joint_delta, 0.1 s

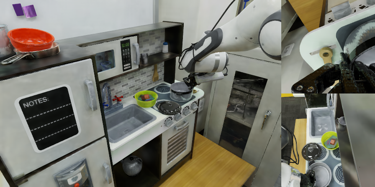R joints -15 52 -12 -81 18 152 -13, 740 -352 111, 34 -15 -93, 40 92 -1, 7. Camera 199 424 584, 69 -54 -48, -63 -78 -4

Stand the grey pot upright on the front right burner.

R499505501506501501500493
